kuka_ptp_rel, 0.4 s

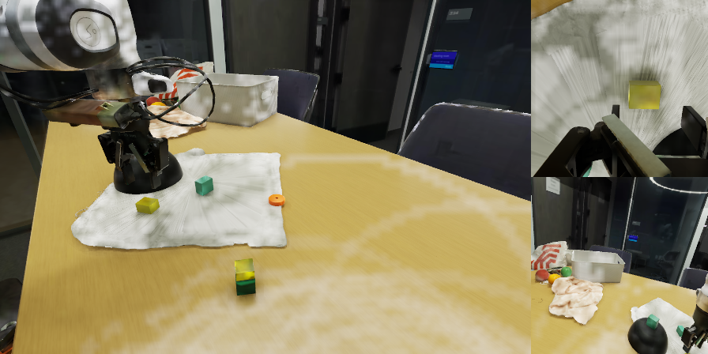R joints -1 -4 23 -148 0 146 2, 411 162 71, 0 1 -100, -32 95 1, 61. Camera 161 -338 334, 71 53 -46, 59 -80 -1

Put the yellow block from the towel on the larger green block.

PTP_REL {A1 -0.13, A2 -0.04, A3 0.12, A4 -0.05, A5 0.02, A6 0.00, A7 -0.03}
GRIP(60.0)
